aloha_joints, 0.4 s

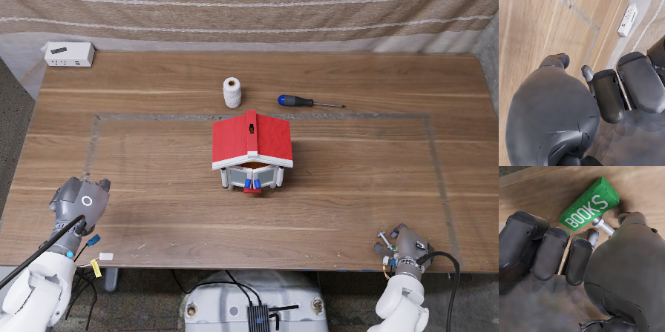R joints -95 -15 -2 -131 -70 -51 24, 364 -347 9, 28 15 -95, -50 87 -1, 37, tips -37 -142 234, -34 -184 234, -14 -149 134, 6 -152 126, 27 -156 120. L joints 103 38 -35 -143 78 -14 -25, 421 371 209, 42 39 -82, 91 -16 39, 24, tips -40 150 231, -40 180 230, -9 137 133, 10 139 129, 36 142 126. Camera 108 25 1037, 43 -1 -90, -1 -100 0
[1.790, 0.669, -0.615, -2.493, 1.355, -0.242, -0.438, 0.25, -0.040, 0.150, 0.231, -0.040, 0.180, 0.230, -0.009, 0.137, 0.133, 0.010, 0.139, 0.129, 0.036, 0.142, 0.126, -1.657, -0.267, -0.043, -2.294, -1.225, -0.884, 0.421, 0.39, -0.037, -0.142, 0.234, -0.034, -0.184, 0.234, -0.014, -0.149, 0.134, 0.006, -0.152, 0.126, 0.027, -0.156, 0.120]

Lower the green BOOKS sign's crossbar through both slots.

[1.790, 0.669, -0.615, -2.493, 1.355, -0.242, -0.438, 0.28, -0.040, 0.150, 0.231, -0.040, 0.180, 0.230, -0.009, 0.137, 0.132, 0.010, 0.139, 0.129, 0.036, 0.142, 0.125, -1.656, -0.267, -0.044, -2.293, -1.225, -0.883, 0.419, 0.00, -0.032, -0.157, 0.228, -0.027, -0.168, 0.227, -0.014, -0.149, 0.134, 0.006, -0.152, 0.126, 0.027, -0.156, 0.120]
